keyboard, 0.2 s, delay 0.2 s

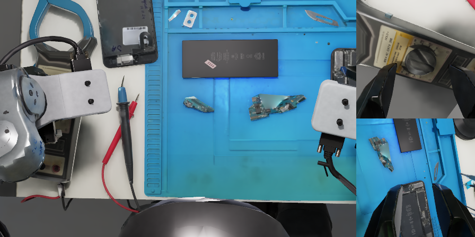R 142 724 69, -40 84 38, 22 -32 92, 29. L -208 798 50, 0 100 0, 18 0 -98, 57. Camera 856, -6 100 5, 100 6 0

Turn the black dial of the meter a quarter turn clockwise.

R> x1 L> f3 x1
